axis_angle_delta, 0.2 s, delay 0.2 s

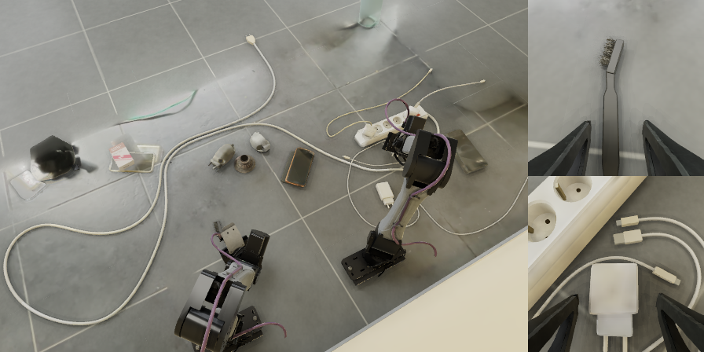R 309 -588 32, 37 -46 -81, -78 -63 0, 70. L 233 137 26, 67 10 -73, 13 -99 -1, 45. Camera -93 178 1090, 43 -20 -88, -43 -90 0

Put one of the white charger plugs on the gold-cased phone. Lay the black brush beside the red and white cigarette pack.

right position: 0.2 0.0 -1.3; rotation: -0.65 -0.67 0.37 0.7; gripper: 6.9
left position: -0.1 0.5 -1.2; rotation: 0.22 -0.70 0.67 1.1; gripper: 4.4
